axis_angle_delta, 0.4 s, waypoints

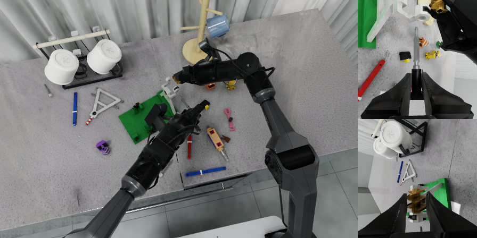R 540 -81 149, 34 81 -48, 22 -56 -80, 27. L 419 -95 124, 62 -53 -57, 23 -58 78, 13. Camera 141 -2 759, 39 -7 -92, -20 -98 -1

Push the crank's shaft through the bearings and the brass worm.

right position: 0.0 0.0 0.0; gripper: 0.0
left position: 0.0 -0.1 0.8; rotation: -0.66 -0.74 -0.06 1.1; gripper: 0.0
